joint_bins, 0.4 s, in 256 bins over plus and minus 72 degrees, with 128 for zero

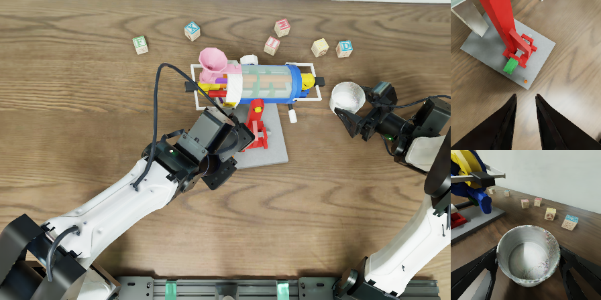R joints -27 125 52 33 -66 -38, 438 -294 50, 68 68 -27, 71 -71 1, 78. L joints -39 88 52 -24 6 10, 274 9 93, 32 -38 -87, -77 -64 0, 30. Camera 40 33 856, 32 -3 -95, 0 -100 4

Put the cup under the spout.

136 133 121 152 132 143 182 128 128 128 128 128 128 75
